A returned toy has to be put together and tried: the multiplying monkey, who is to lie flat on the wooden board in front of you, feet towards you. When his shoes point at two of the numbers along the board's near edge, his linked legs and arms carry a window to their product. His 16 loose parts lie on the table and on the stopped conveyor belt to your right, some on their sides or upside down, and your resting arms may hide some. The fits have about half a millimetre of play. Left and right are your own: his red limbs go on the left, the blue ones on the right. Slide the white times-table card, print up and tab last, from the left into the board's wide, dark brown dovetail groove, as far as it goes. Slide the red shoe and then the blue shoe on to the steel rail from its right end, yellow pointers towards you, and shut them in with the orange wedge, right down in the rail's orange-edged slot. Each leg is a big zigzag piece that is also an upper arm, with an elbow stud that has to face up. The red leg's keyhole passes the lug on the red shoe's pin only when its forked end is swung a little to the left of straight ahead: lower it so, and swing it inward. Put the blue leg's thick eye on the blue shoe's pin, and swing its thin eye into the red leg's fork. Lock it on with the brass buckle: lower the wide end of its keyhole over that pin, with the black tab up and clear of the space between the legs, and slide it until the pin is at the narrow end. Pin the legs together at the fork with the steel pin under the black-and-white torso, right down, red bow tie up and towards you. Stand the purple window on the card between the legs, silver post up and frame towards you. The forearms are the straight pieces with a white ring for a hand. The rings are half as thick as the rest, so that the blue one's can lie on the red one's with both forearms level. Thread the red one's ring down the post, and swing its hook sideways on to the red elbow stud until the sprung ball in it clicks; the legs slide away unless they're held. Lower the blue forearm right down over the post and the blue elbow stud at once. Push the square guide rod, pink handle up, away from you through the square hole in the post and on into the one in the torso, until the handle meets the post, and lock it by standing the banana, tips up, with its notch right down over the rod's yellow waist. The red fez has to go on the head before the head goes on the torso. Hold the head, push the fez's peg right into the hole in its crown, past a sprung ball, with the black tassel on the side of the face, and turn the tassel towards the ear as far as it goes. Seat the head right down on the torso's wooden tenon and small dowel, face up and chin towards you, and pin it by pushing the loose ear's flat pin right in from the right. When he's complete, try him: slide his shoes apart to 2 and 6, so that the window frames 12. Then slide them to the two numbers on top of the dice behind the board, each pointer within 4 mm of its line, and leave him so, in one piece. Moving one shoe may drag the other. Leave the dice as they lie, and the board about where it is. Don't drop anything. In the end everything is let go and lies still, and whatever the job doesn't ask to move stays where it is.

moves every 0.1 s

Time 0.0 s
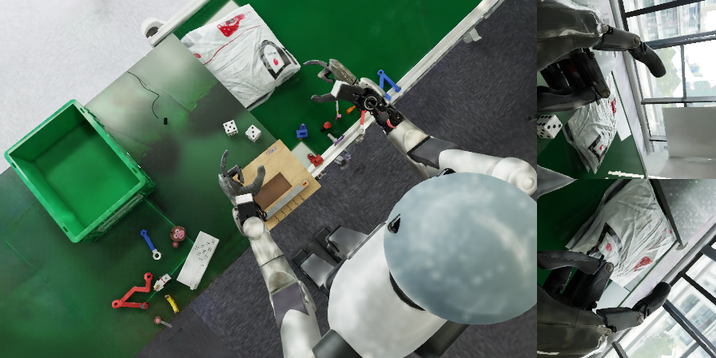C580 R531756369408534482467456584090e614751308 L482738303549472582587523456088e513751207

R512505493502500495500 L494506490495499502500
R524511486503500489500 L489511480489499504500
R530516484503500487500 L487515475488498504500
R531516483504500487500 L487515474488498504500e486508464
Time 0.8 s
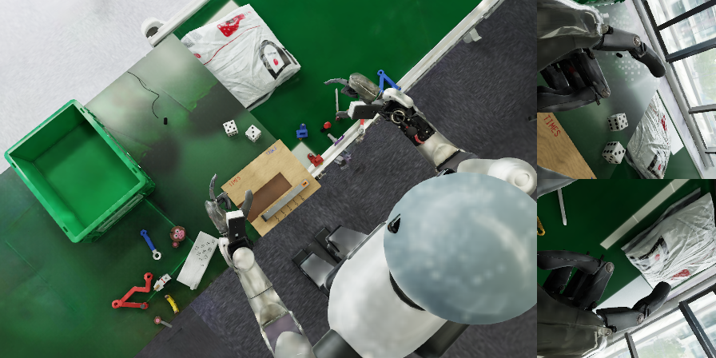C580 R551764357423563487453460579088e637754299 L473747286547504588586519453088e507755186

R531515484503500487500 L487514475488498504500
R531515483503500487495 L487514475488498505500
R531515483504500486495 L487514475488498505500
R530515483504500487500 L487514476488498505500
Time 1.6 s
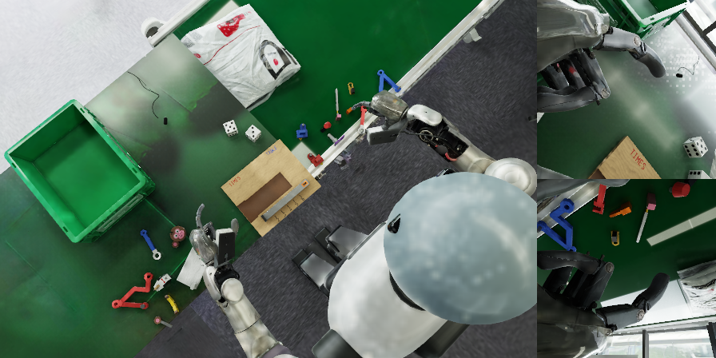C580 R575775344451587495441471575073e660748289 L462758266540540583587513452088e501752167

R530514482503500487491 L487514475487498504500
R530514483504499487500 L487514476488498504500
R530514482503499487490 L487513476488499505493
R531514482503500487490 L487514475487499505493
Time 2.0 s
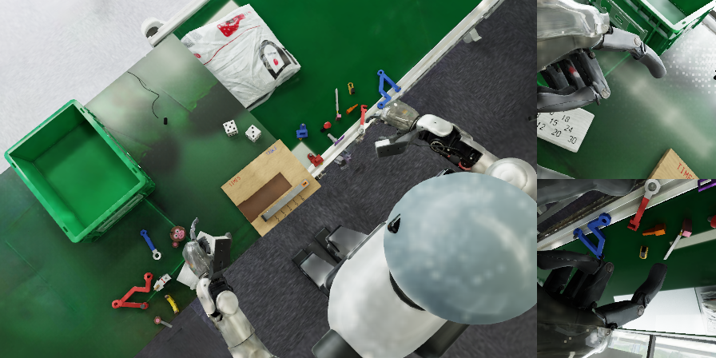C580 R586780337468595500436479574058e668743284 L456764257535557575587510452085e497749159

R530514483503500487500 L487513476488498505500
R518508490501500493500 L487514474487498505500
R506502496 L486516472486498505500
L488513477488499504500
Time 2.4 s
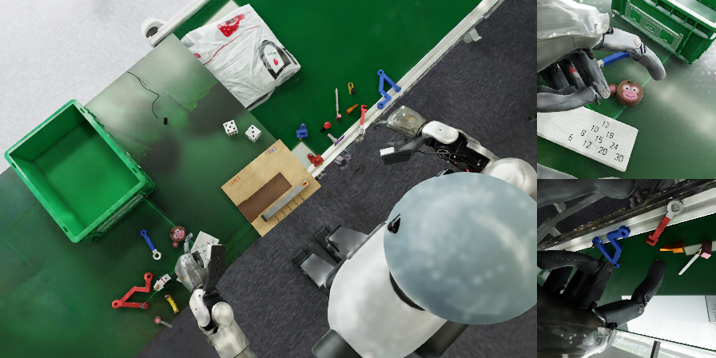C580 R592783334476597501434483573056e672739281 L451770247528572564588507453084e494746152

L488512477488499504491
L486514473487498505491
L488512476489498504500
L488513477488498504494
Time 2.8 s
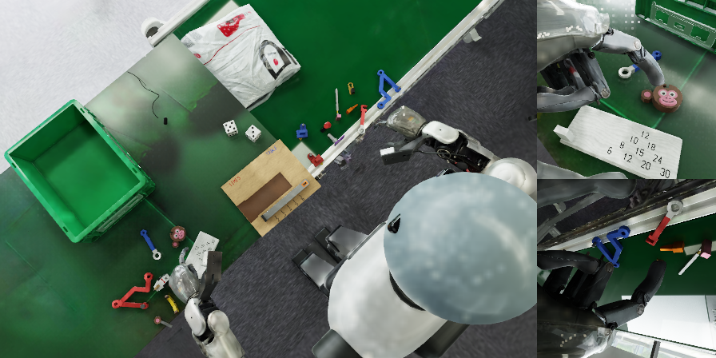C580 R592783334476597501434483573056e673739281 L445775237522583551589504454073e492742147

L486515474486498505494
L488512477488499504500
L488513476488499504495
L486514475488498505494
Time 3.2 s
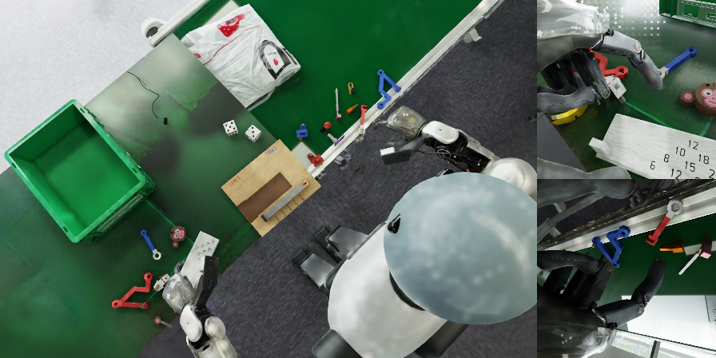C580 R592783334476597501434483573056e673739281 L440780228515592536590503456065e489739144

L488513477489498504500
L494507487493499502500
L495506490494499502495
L494507489494499502495e502502501
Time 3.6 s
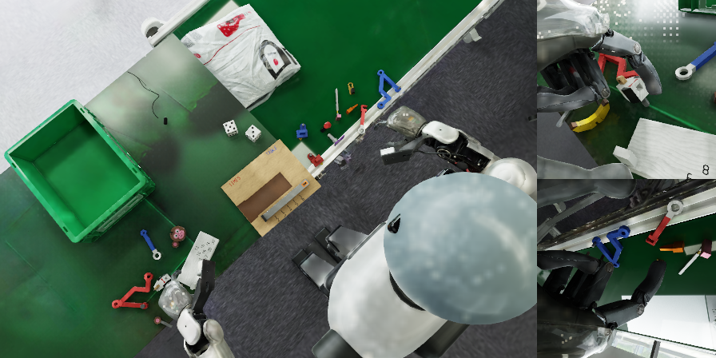C580 R592783334476597501434483573055e673739281 L437783222511596526590502457059e488737142

L494508488494500501500e503502501
L496506491496499501500
L497504493497499501500
L497504494497499501500
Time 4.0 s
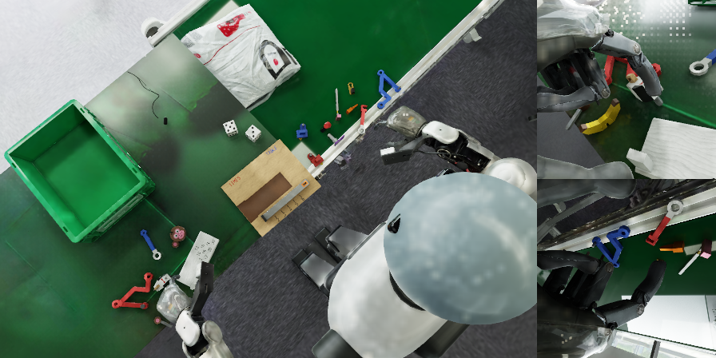C580 R592783334476597501434483573055e673739281 L435785218509597521591501458058e489738143

L497504494497500501500
L498503495497500501500
L498503495
L498504495497500500500e505504502
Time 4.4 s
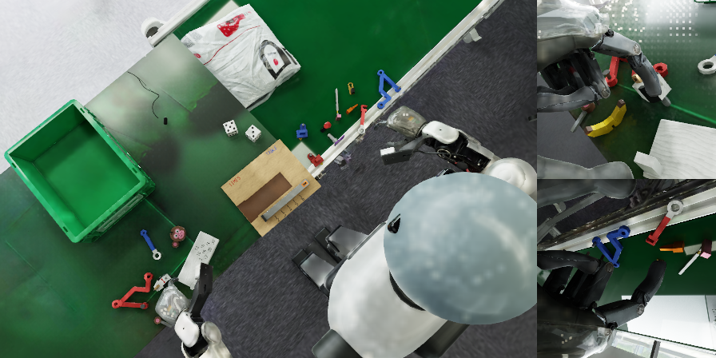C580 R592783334476597501434483573055e673739281 L434786216508598517591500458058e489737142

L499503496e506505503
hold
hold
hold
hold
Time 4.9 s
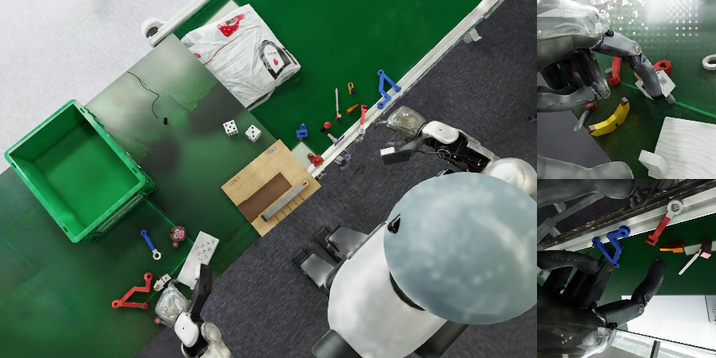C580 R592783334476597501434483573055e673739281 L434787216508598516591499458058e490739143

L500513498500500501480
L501526497499500501480
L504532496498500500481
L502528498499501500489
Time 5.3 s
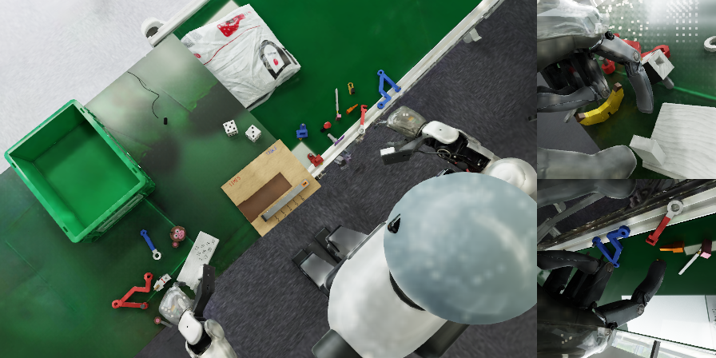C580 R592783334476597501434483573055e673739281 L434796214506599515591501458028e491740145

L502523500499501499493
L501519502
L501510502500500500479
L501503501500500500480
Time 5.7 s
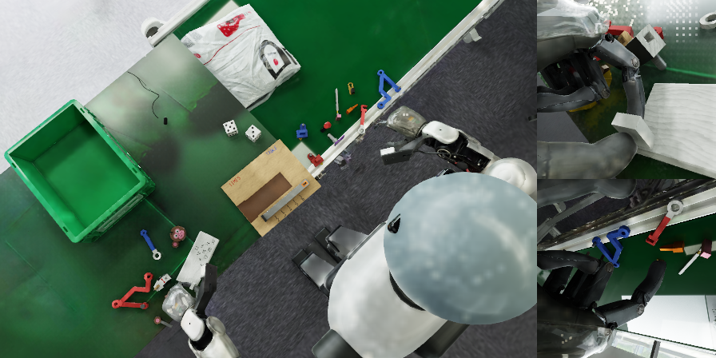C580 R592783334476597501434483573055e673739281 L434802215507599514590500457009e491742148

L500500500500500500494
L501500500500500500494
L501500500500500500494
L500491500
L500483500
L499479499
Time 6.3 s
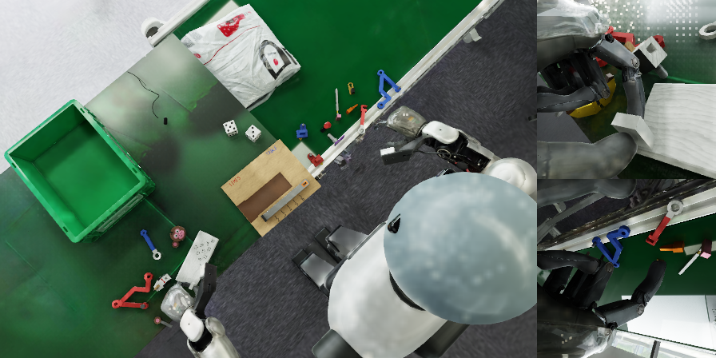C580 R592783334476597501434483573055e673739281 L434798215507599514590500457009e491741146

L500479498
L500487498
L499496499
L500500499
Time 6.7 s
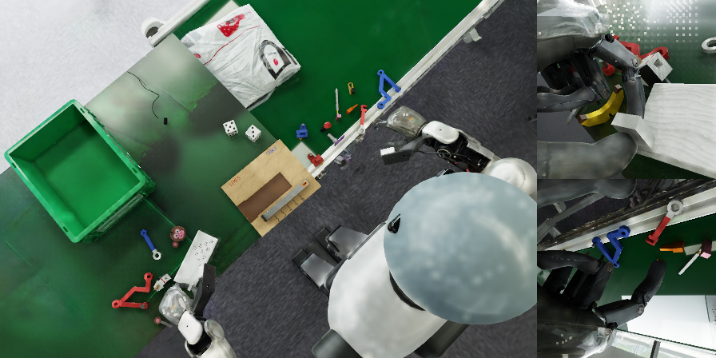C580 R592783334476597501434483573055e673739281 L434794215507599514590500457009e490740145

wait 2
L507499512500506500494
L514498526501512500494
L514497529501512500494
L512496529501512500494
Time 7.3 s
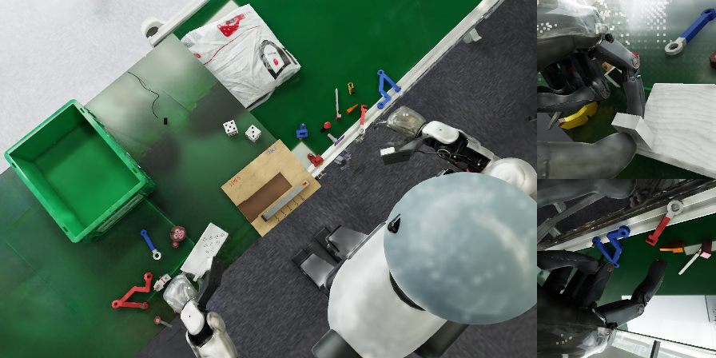C580 R592783334476597501434483573055e673739281 L440793224510599513583499445009e488740148

L514496532501514500494
L513497528501512500494
L511498525501510500494
L511499523501510500494
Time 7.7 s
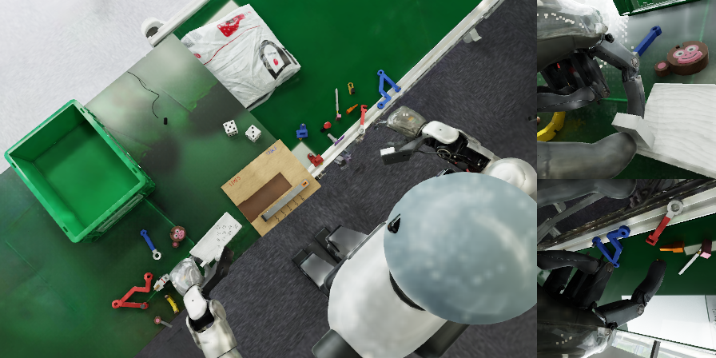C580 R592783334476597501434483573055e673739281 L445793234512599512572500431009e485741153

L509498521501509500495
L507498517500507500495
L506499514500505500495
L503503509500503500495
